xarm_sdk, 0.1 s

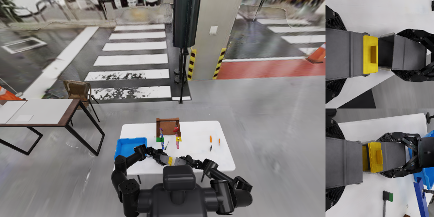R 355 -72 41, 31 73 -61, 92 -38 1, 72. L 383 42 23, -18 -69 -71, -96 27 -1, 72. Camera -84 47 1376, 65 1 -76, -2 -100 -3
right.set_servo_cartesian([354.6, -72.4, 41.1, 179.4, -52.4, 68.1])
right.set_gripper_position(590)
left.set_servo_cartesian([383.3, 41.8, 22.8, -179.1, -45.1, -106.0])
left.set_gripper_position(589)

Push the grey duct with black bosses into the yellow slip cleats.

right.set_servo_cartesian([356.4, -64.2, 42.1, 179.4, -52.4, 71.5])
right.set_gripper_position(260)
left.set_servo_cartesian([383.3, 42.0, 22.7, -179.0, -45.2, -106.0])
left.set_gripper_position(257)
